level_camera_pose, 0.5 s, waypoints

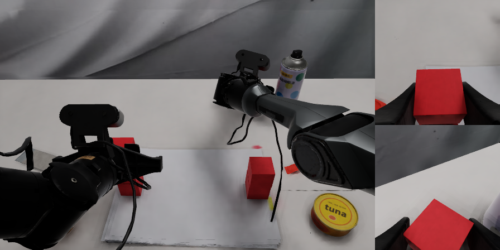R 168 464 612, 44 58 69, 84 1 -54, 54. L -132 367 325, 3 57 82, 100 0 -4, 40. Camera 488, -3 69 73, 100 4 0
R542616403544558569584501446054 L467592331503557582600500496040

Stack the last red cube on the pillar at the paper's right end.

R542616403544558569584501446013 L467593331503557582600500496000
